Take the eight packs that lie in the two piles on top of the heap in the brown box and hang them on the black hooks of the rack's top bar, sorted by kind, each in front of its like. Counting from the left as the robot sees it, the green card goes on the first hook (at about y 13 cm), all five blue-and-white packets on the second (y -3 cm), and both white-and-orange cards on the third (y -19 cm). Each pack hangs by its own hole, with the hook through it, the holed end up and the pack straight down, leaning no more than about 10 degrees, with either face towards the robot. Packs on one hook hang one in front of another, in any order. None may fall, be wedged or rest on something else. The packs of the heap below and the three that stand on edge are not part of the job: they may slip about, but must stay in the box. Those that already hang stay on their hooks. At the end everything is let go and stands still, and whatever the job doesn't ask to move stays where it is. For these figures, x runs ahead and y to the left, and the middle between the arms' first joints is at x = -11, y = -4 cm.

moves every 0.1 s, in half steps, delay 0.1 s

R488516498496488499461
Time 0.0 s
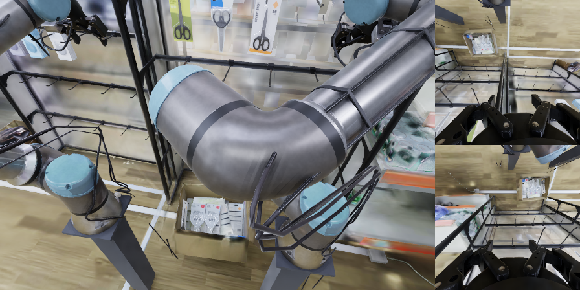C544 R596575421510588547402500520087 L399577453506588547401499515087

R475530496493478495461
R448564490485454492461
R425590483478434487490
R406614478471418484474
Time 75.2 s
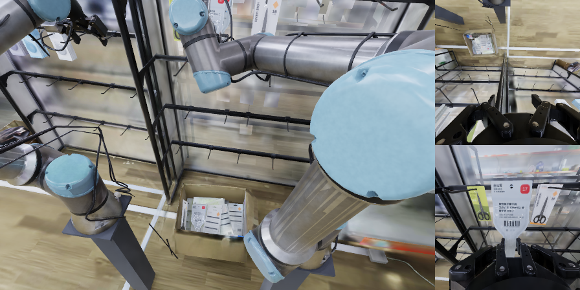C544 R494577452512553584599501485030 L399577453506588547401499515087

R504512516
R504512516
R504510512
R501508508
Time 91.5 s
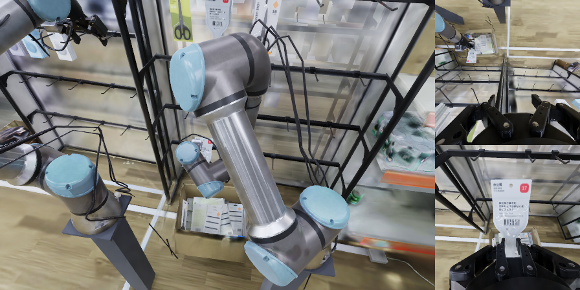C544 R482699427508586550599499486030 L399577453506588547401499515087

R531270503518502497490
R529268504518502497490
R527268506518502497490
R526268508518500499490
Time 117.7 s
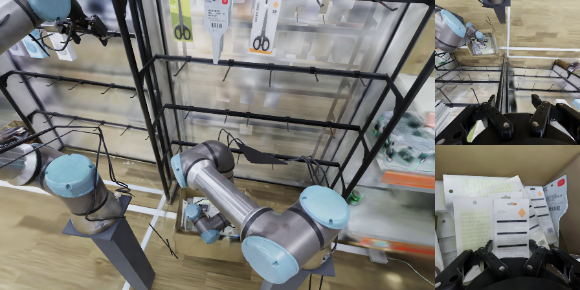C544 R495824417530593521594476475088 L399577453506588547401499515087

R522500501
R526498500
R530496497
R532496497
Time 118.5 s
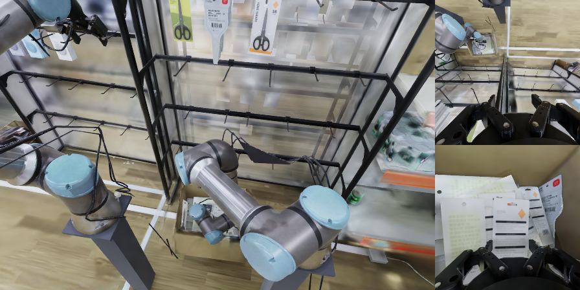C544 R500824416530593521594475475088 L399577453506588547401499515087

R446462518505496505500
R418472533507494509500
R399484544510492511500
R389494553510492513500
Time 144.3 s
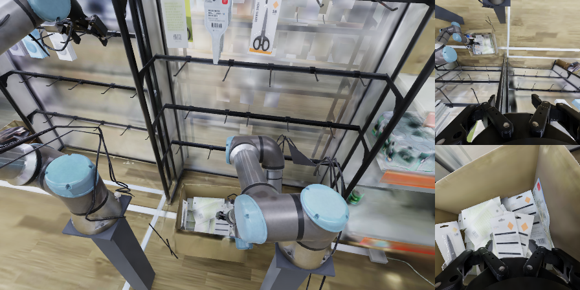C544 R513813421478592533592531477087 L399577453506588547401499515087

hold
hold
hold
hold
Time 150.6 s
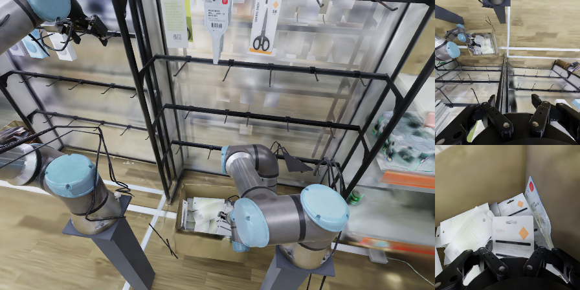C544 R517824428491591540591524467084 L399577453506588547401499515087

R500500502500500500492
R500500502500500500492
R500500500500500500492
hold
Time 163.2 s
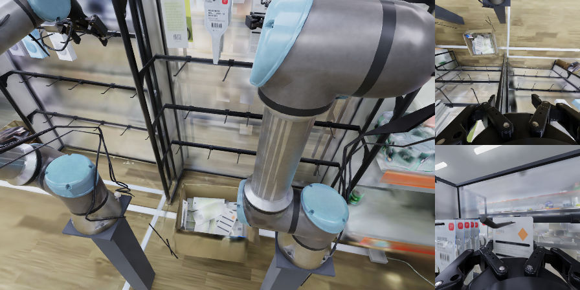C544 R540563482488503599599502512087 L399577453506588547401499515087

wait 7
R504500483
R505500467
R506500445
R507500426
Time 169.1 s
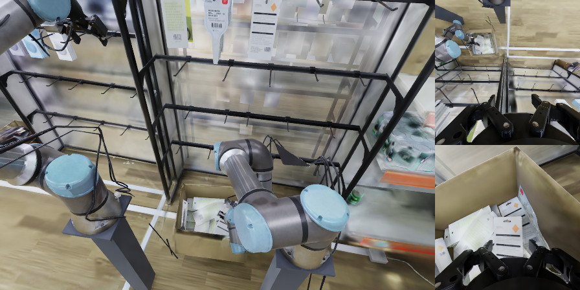C544 R517814422496591540588522458087 L399577453506588547401499515087

hold
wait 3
R502506512503496504500
R502512526505494507500
R501522532505494507500
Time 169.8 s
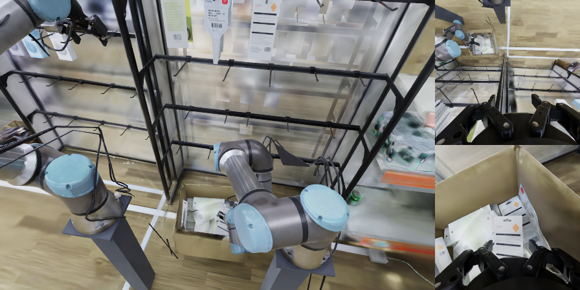C544 R516815422495591540588523459087 L399577453506588547401499515087

R501532534505494505500
R499538531505496503500
R498542527
R497538523
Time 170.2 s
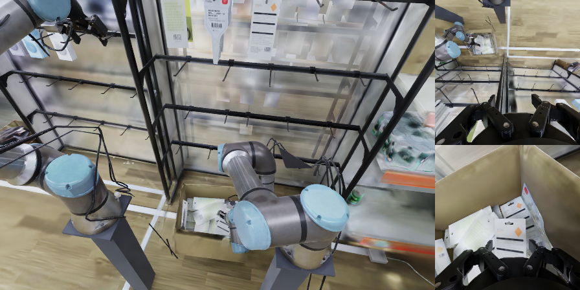C544 R516819426492590542589526461087 L399577453506588547401499515087

R495532519
R495524517
R492520515
R494518513
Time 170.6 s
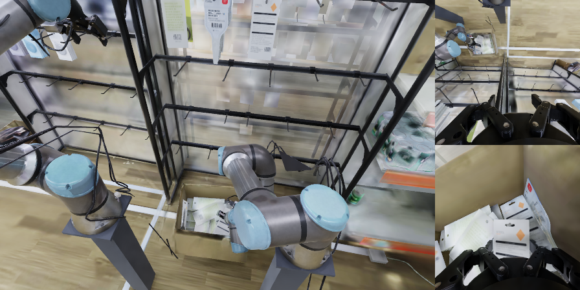C544 R515822428492590543589526462087 L399577453506588547401499515087

R494518513
R496518511
R498520510
R499514508
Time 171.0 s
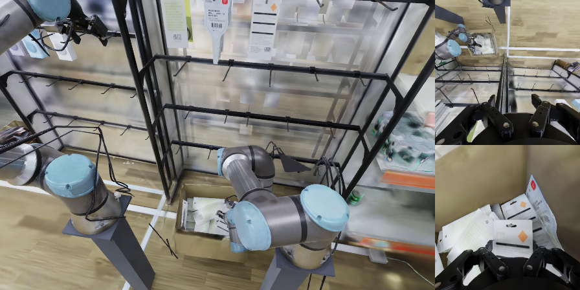C544 R515825429492590543589526462087 L399577453506588547401499515087

R499510506
R501506504500500500488
R500502502500500500488
R500502502500500500488
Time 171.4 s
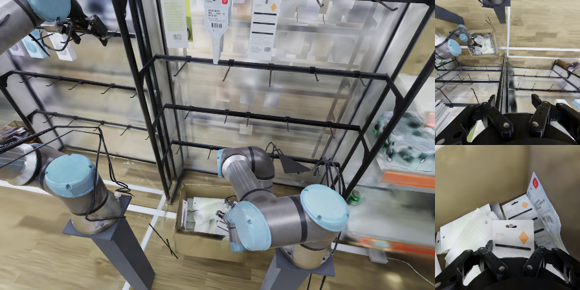C544 R514826430492590543589526462087 L399577453506588547401499515087

hold
R500500500500500500492
R500500500500500500492
R502500500500500500492
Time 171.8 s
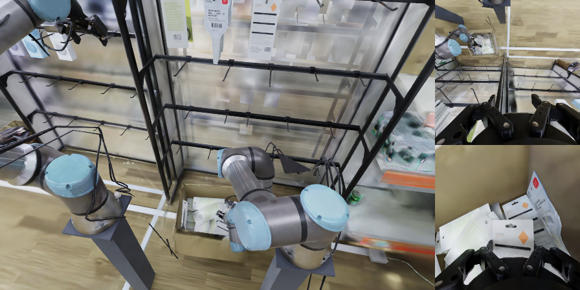C544 R514826430492590543589526462084 L399577453506588547401499515087

hold
hold
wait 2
R500484498509500495490
R498470498517500489490
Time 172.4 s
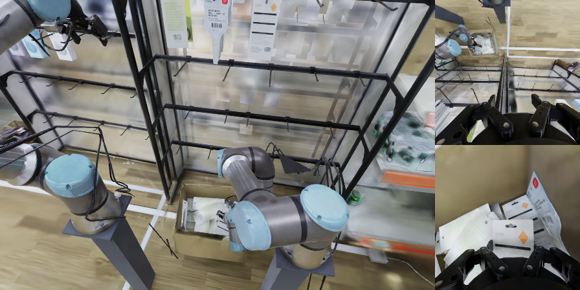C544 R515826430492590543589526462084 L399577453506588547401499515087

R495452495528500484490
R493440493535500478490
R490426489545500475490
R488414486550500470490
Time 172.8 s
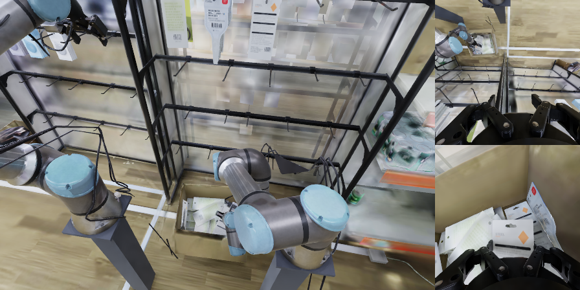C544 R514820430498585553591524465083 L399577453506588547401499515087

R492396489548498472490
R495380497545498475490
R506354511536498482490
R514332526524500488490
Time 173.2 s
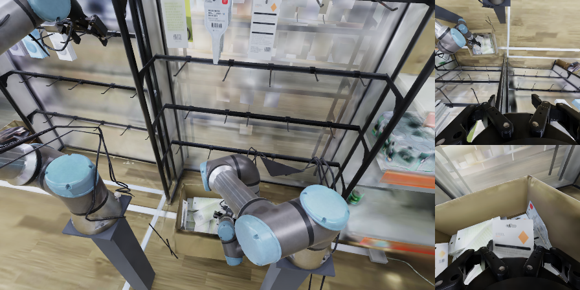C544 R514808428507573568593520470084 L399577453506588547401499515087

R518324538517500493490
R521326541512500496490
R520354537508500499490
R515382530506500499490
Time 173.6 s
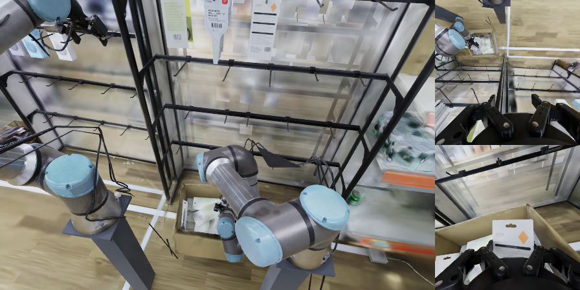C544 R516788432509567573594519471084 L399577453506588547401499515087

R509420521
R504450514
R502472510
R499484506
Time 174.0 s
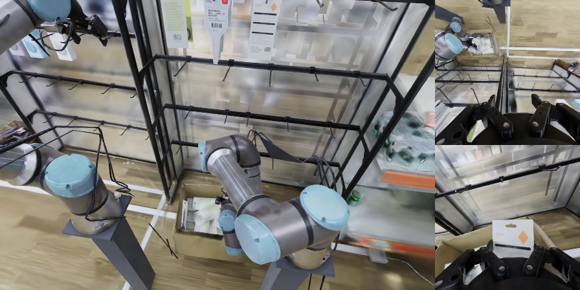C544 R517779435509566574594519471084 L399577453506588547401499515087

R499492504
hold
hold
R498504500
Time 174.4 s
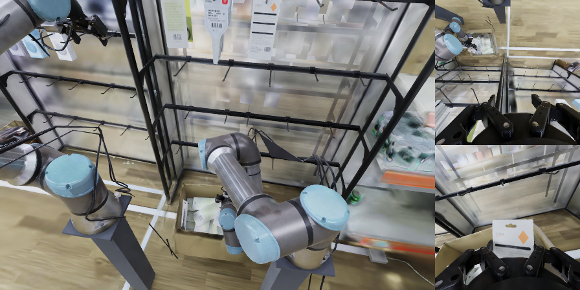C544 R517777435509566574594519472084 L399577453506588547401499515087

R500504500
R500504500
R500504498
R500504498
R499504496
R501504496
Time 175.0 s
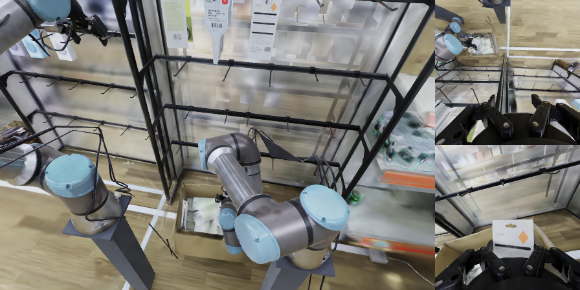C544 R517777436509566575594519472084 L399577453506588547401499515087

R500502498
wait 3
R500478500502500498490
R500458500501498496490
R500412500502498490490
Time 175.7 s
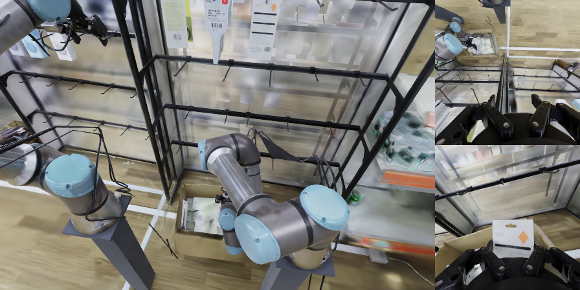C544 R517777435509566574594519471084 L399577453506588547401499515087

R500368500502496486490
R500326500503496481490
R500296498503496477490
R499276496503496477490
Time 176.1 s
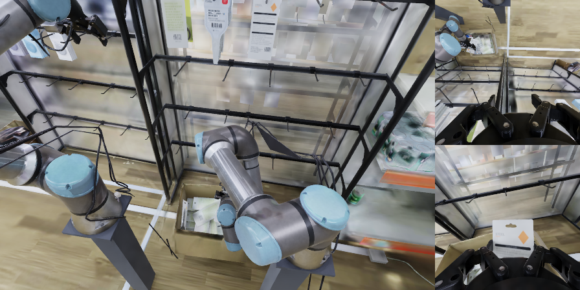C544 R517761435512565575595513473084 L399577453506588547401499515087

R499264492505496477490
R496260488505494481490
R494258485508492485490
R491256481510490488490
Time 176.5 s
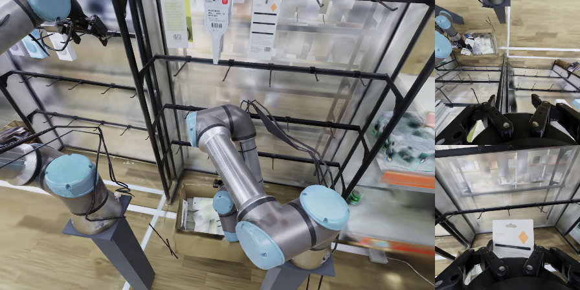C544 R517733434517562576597505475084 L399577453506588547401499515087

R488256477513488492490
R484256474514486496490
R484256472516486500490
R481258470517484504490
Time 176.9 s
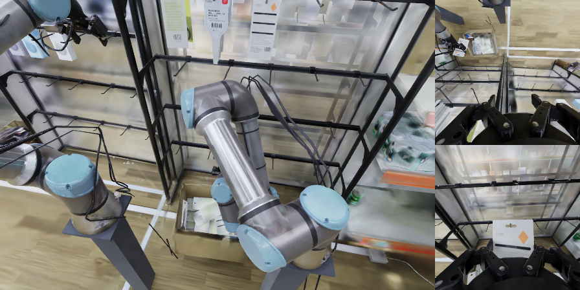C544 R515704432515558580598503480084 L399577453506588547401499515087

R483258470517484504490
R486260474517484505490
R491258479517484505490
R498258488517484505490
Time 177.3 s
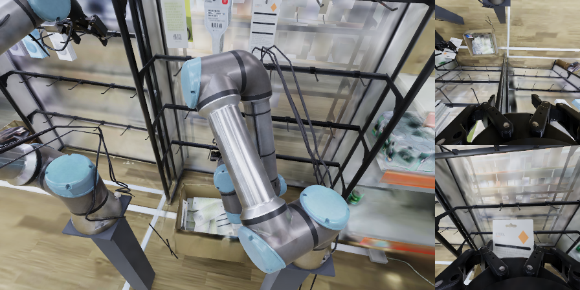C544 R513675429508552585599506487084 L399577453506588547401499515087

R507258495517486505490
R517260504517486504490
R522262509515486504490
R531264518515486504490
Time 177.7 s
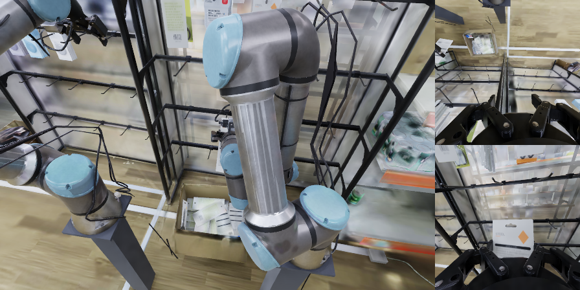C544 R514646429502547588599508493084 L399577453506588547401499515087

R536264525513488504490
R543266532513488504490
R548266539513490504490
R553266544512490502490
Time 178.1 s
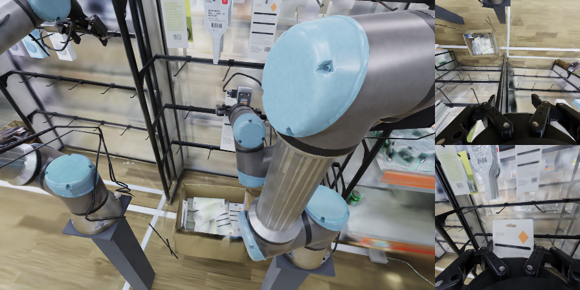C544 R518618433496542591599510499084 L399577453506588547401499515087

R558268548512490502490
R559268552512490502490
R560268551512490502490
R559276552510490502490
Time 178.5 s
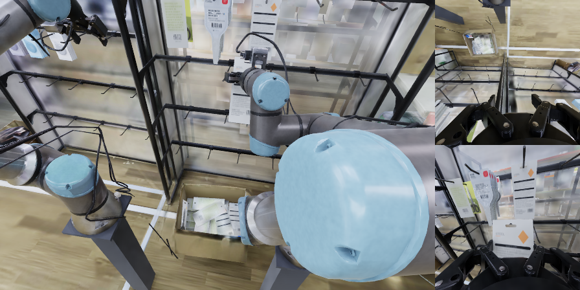C544 R525591440492538592599512504084 L399577453506588547401499515087

R557282552510490502490
R549318555509492503490
R542352560506494501490
R532396562504496501490
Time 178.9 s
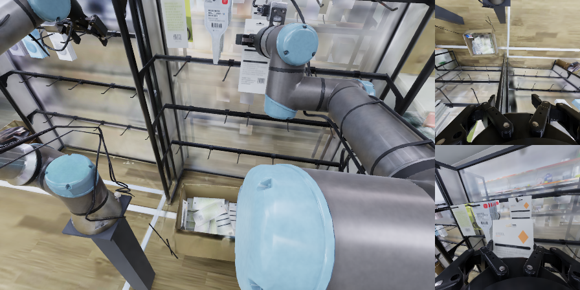C544 R531567447488534593599512508084 L399577453506588547401499515087

R524428565
R516458550
R509476535
R505488519
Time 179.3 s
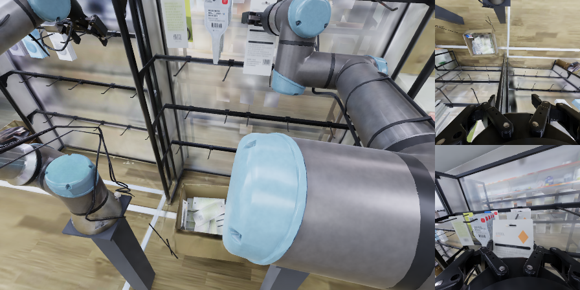C544 R534559454487533593599513509084 L399577453506588547401499515087

R502492510
R501494504
R500496502
hold
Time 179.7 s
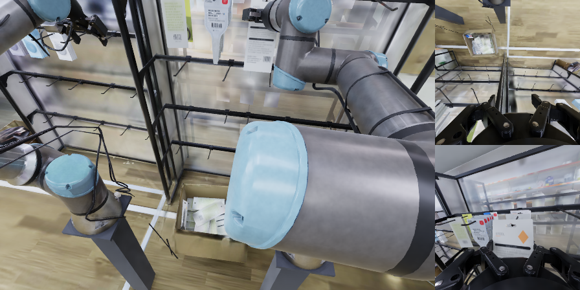C544 R534558455487533593599513509084 L399577453506588547401499515087

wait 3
R502504502
R503508506
R503510510
R504512514
R504514516
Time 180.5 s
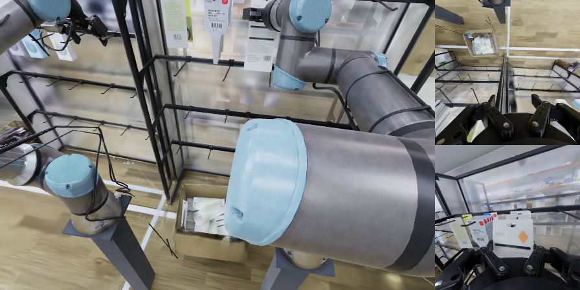C544 R534558456487533594599513509084 L399577453506588547401499515087

R505514517
R505514517
R503512518
R502510512
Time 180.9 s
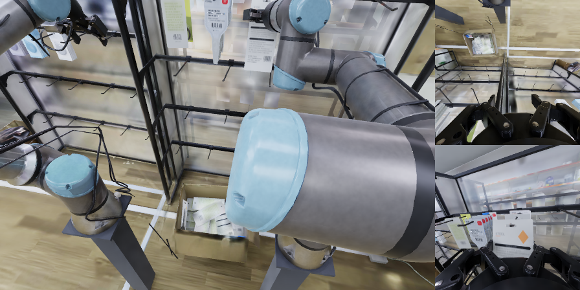C544 R535559458487533594599513509084 L399577453506588547401499515087

R501508508
R501504504
R500504502
hold
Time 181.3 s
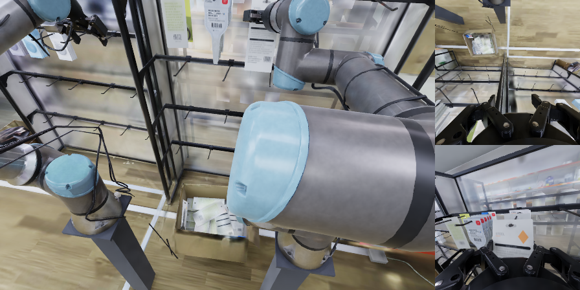C544 R535560459487533594599513509084 L399577453506588547401499515087

hold
R502504510508500499490
R503504518516500496490
R504506526523500494490
R507506531529500493490
R508506537535500493490
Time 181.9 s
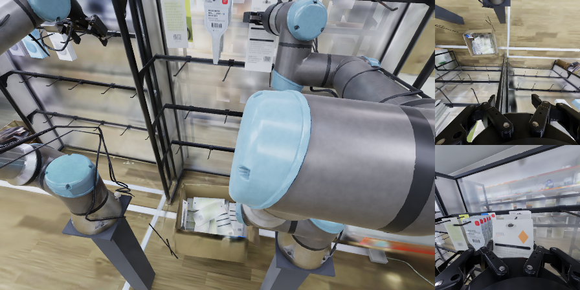C544 R535561461488527596599510510084 L399577453506588547401499515087

R508504541537500492490
R509500547541500492490
R510498551543500491490
R510496553539500492490
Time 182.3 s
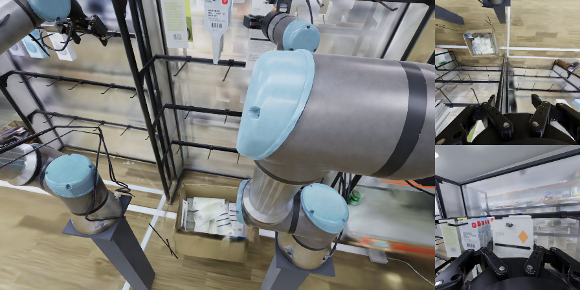C544 R537561467488511599599505511084 L399577453506588547401499515087

R512496553535500493490
R508498539525500494490
R506496527516500498490
R502498516510500498490
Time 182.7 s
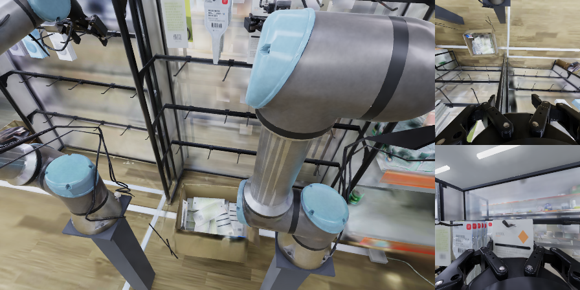C544 R538561472489498599599501511084 L399577453506588547401499515087

R501498508
hold
hold
hold
